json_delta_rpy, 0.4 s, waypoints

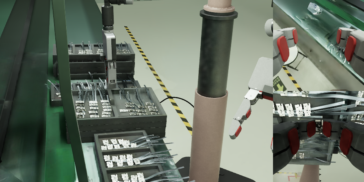R 298 -378 153, 0 2 -100, -70 -72 -2, 17. L 620 403 300, 75 -1 -66, 0 -100 1, 106. Base. Camera 1569 669 890, -74 -52 -42, -58 82 0

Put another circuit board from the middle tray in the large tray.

{"right": {"position": {"x": 32.4, "y": 79.6, "z": -11.0}, "rotation": {"roll": -2.1, "pitch": -0.7, "yaw": 0.6}}, "left": {"position": {"x": -0.2, "y": 0.2, "z": 0.1}}}
